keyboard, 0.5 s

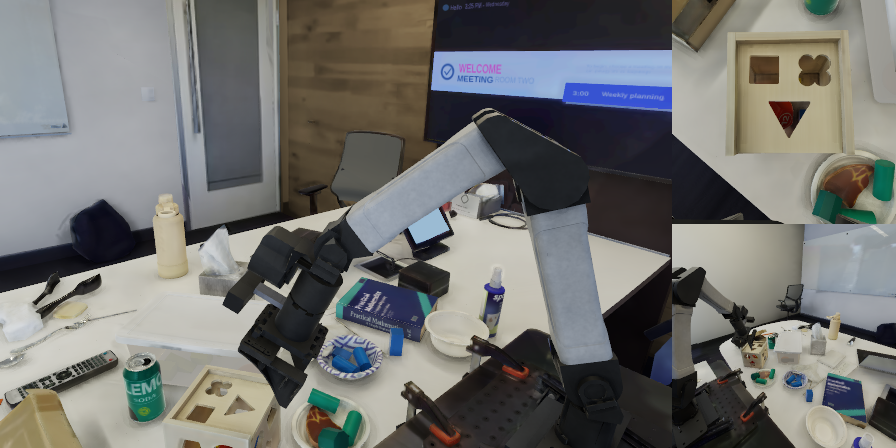R -47 452 535, -41 91 11, 23 -1 97, 74. Camera 650, 1 34 94, 100 -4 0

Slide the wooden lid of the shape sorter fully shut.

esc
